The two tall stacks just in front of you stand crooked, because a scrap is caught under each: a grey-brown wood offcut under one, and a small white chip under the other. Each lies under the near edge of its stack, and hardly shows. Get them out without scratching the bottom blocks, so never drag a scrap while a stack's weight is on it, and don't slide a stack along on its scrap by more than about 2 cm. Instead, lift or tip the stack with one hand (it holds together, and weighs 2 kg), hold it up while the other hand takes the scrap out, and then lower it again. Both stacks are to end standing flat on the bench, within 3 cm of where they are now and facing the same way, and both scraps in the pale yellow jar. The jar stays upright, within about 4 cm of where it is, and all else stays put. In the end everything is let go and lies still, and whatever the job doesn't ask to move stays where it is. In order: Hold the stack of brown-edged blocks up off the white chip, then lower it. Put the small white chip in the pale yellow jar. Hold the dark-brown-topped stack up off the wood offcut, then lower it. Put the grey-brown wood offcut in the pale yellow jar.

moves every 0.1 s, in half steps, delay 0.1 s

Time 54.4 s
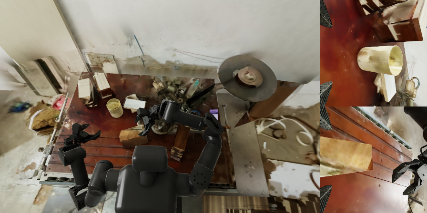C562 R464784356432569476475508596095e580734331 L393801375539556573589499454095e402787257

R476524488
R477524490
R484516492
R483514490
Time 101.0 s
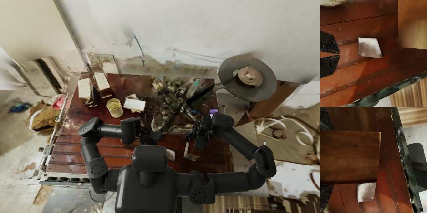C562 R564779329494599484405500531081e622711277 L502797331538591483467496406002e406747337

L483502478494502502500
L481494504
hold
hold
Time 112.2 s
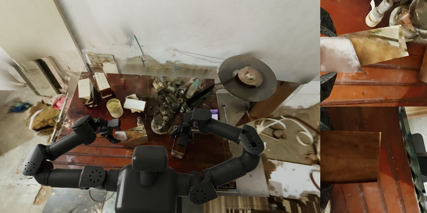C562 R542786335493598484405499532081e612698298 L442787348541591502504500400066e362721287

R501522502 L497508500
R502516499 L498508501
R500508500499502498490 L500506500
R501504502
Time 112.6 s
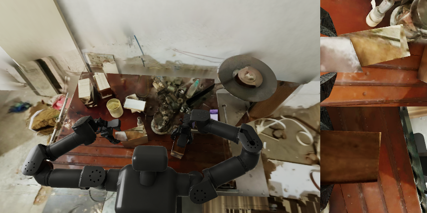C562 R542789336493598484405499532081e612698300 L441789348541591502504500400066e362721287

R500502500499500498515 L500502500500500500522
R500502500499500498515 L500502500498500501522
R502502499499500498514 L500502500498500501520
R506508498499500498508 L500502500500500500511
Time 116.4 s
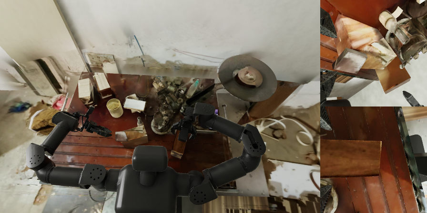C562 R543774338494598484405500533095e611694297 L428785351586546479527423442064e363724291

L495506496470482480495
L496504495470482480493
L495506496470482480495
L496504495470482480493
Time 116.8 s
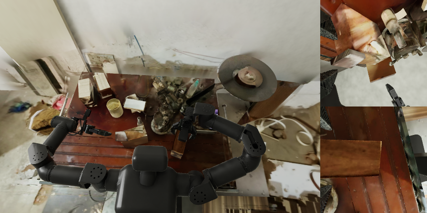C562 R543774338494598484405500533095e611694297 L427785350594528483521410462057e363726292

L496506495471484482495
L495506494470484480493
L498504494470484480495
L497506492468484481493
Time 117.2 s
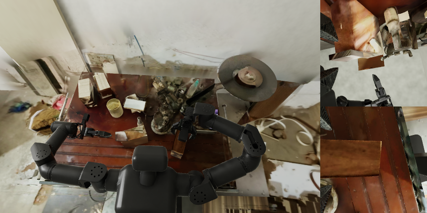C562 R543774338494598484405500533095e611694297 L427785349599509492508401487050e364729294

L497506492470484480495
L496506495482490489500
L498506497493498498500
hold
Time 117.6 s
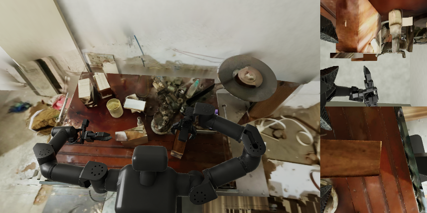C562 R543774338494598484405500533095e611694297 L426786348600501499501400500046e364731295

hold
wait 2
L524496499500498500495
L547496499500494500495
L543494497502496499491
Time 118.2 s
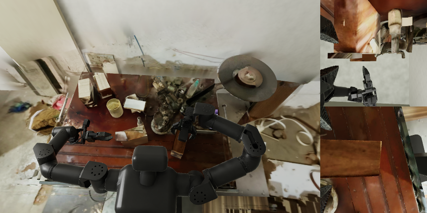C562 R543774338494598484405500533095e611694297 L430786348600501500501400501044e364730294

L528498497502500499493
L524498499502500499491
L526498501500500500494
L514498499500502500464
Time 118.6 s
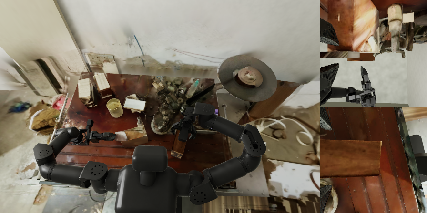C562 R543774338494598484405500533095e611694297 L436786348600500501500400500035e364730293

L506498501500502500466
L501498502500500500475
L501500502500500500488
L500500500500500500488
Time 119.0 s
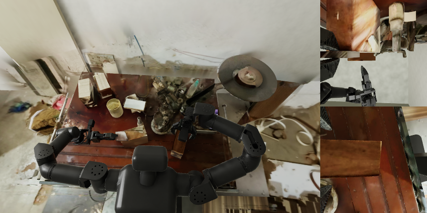C562 R543774338494598484405500533095e611694297 L437786348600500500500400501013e364730293

L500500500500500500488
L499466506502502506490
L497432510506506511490
L492426533514512519490
L489446548518514527490
L487458565520512530490
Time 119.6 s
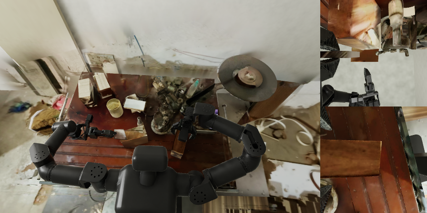C562 R543774338494598484405500533095e611694297 L436777350599512494512401497013e364727294

L484464572520510530490
L493474550513506518490
L491478552512504516490
L481490562511504524490
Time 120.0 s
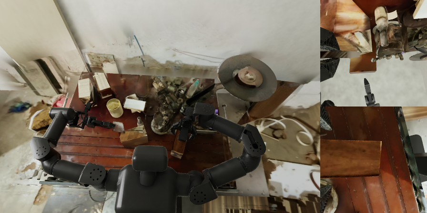C562 R543774338494598484405500533095e611694297 L433773361594531490530405486013e367725303

L492478556513504518490
L492480556512504519490
L482488566512502526490
L492482556512502519490
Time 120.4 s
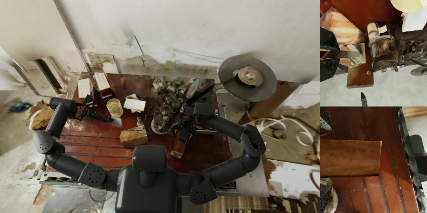C562 R543774338494598484405500533095e611694297 L428772374586550491547415478013e372721312

L491484554510502520490
L483490563509502528490
L493488548507502520490
L491488547508502521490
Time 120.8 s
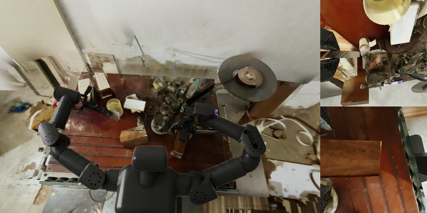C562 R543774338494598484405500533095e611694297 L426771384578562493559424473013e378717321

L479494558508502531490
L487486565509504536490e560444550
L485486564508504537490e565442546
L474488562509502538490
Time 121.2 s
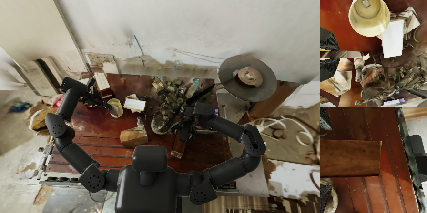C562 R543774338494598484405500533095e611694297 L422770397559580495575443467013e388709330

L481490554508502537490
L490492533504502522490
L493494528503502518490
L484498532504500522490
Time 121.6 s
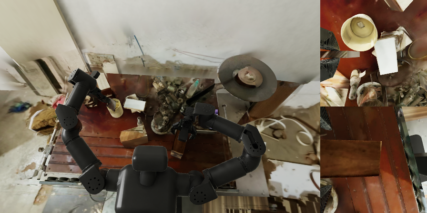C562 R543774338494598484405500533095e611694297 L418768405543590498584460464013e399703336

L491496532504502522490
L496498518502500513490
L494500515503500510490e526484508
L492500516502500513490e529484508
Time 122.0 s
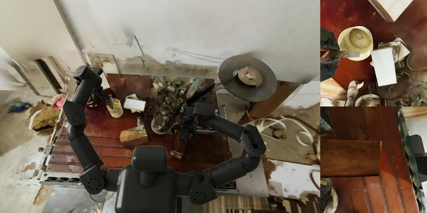C562 R543774338494598484405500533095e611694297 L418769410533594499588469463013e406702339

L486496518504500515490
L494498512503500510490
L493500510502498509490
L496502511500500507490
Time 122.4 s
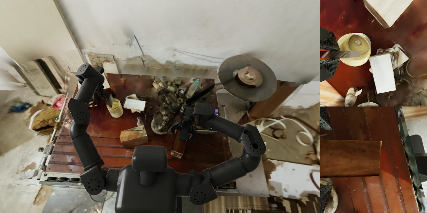C562 R543774338494598484405500533095e611694297 L416768413525597501590477463013e410700340

L496504511500500507490
L494504509502500509490
L498502507e517490502
Le511490502
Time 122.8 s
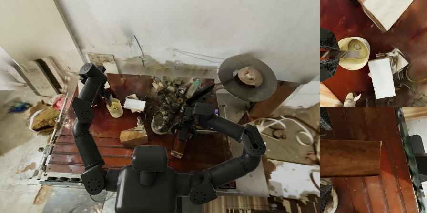C562 R543774338494598484405500533095e611694297 L417769414522598502591481462013e413700342

L490494503
L494496502
L497498500
hold
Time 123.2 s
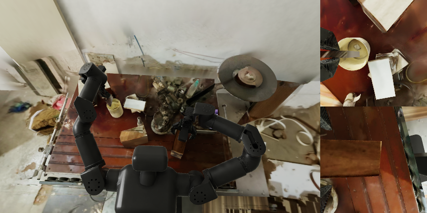C562 R543774338494598484405500533095e611694297 L415768415520598502591482462013e414699342

hold
hold
hold
L504526502500502503490
L507552502498506507490
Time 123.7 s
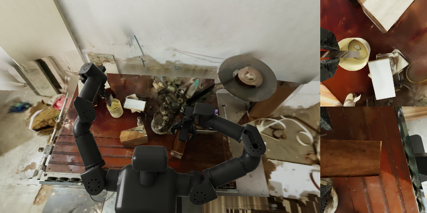C562 R543774338494598484405500533095e611694297 L415769415519598503591483462013e414700342

L513568498495508506490
L514568499498508507490
L516568501498508507490
L516568498498508507490
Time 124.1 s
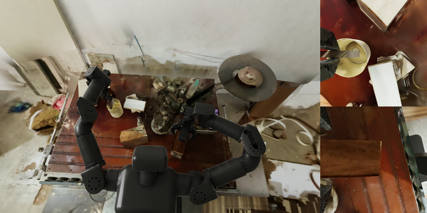C562 R543774338494598484405500533095e611694297 L416781415513599501590488458013e415705343

L514568499499508508490
L516566498499508506490
L513568498499508506490
L515568496499506506490
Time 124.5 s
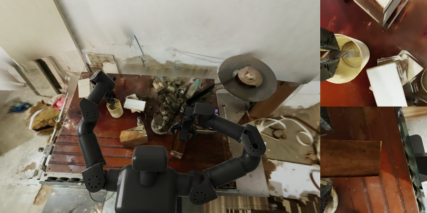C562 R543774338494598484405500533095e611694297 L418796416507600500588494453013e416711345

L514564495500506507490
L515560496500506507490
L513540498
L509522498
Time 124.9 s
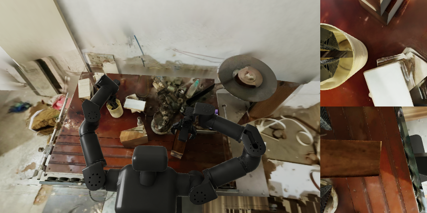C562 R543774338494598484405500533095e611694297 L420806415502600500587498451013e416716346

L504508502500502500514
L503504500500502500509e503492500
L502502499500500500507e503490500
L491498502
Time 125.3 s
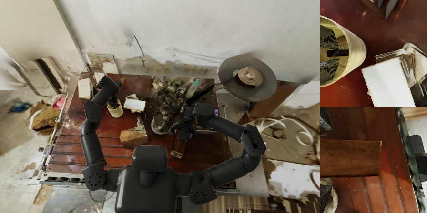C562 R543774338494598484405500533095e611694297 L421807415503600500587498450020e417717346

L494500502
hold
hold
L497470500499500496500
L496438498501502492500
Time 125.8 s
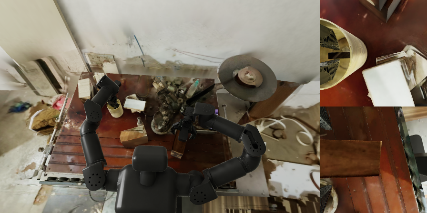C562 R543774338494598484405500533095e611694297 L421807415503600500587497450020e417715346

L490418503503500490500
L490418503502500489500
L488420501503500490500
L487420502504500492500
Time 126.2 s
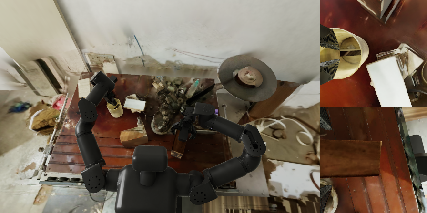C562 R543774338494598484405500533095e611694297 L420790415512599500586490450020e413707343

L491436502504498495540
L494454502502500499540
L497478500500500500540
L498492501501500502540
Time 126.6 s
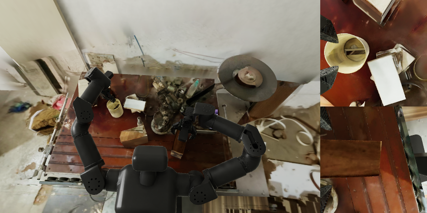C562 R543774338494598484405500533095e611694297 L419780415514599502586488450051e411702341

L500500500500500500537
L502500499499500498527
L500500500500500500515
L498502501498500501505
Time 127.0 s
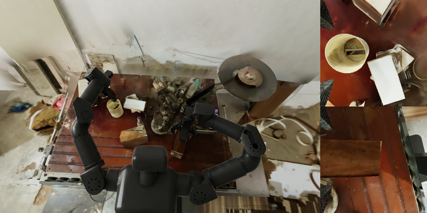C562 R543774338494598484405500533095e611694297 L419780415514599502586488450092e411702341

hold
hold
L499504498
hold
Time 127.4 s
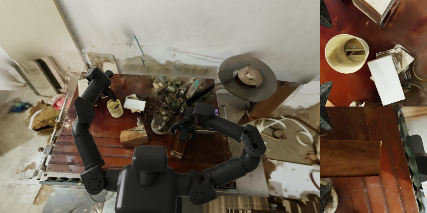C562 R543774338494598484405500533095e611694297 L419780415514599501586488450095e412702342

hold
hold
hold
hold
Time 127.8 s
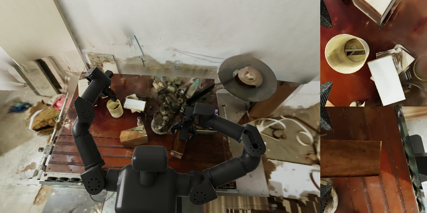C562 R543774338494598484405500533095e611694297 L419780415514599501586488450095e412702342

hold
hold
hold
hold
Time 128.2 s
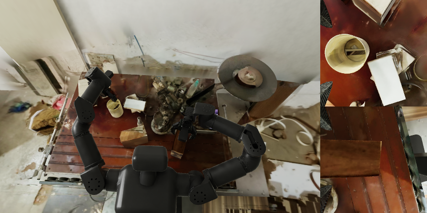C562 R543774338494598484405500533095e611694297 L419780415514599501586488450095e412702342

hold
hold
hold
hold
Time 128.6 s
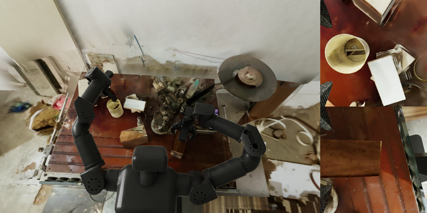C562 R543774338494598484405500533095e611694297 L419780415514599501586488450095e412702342

done
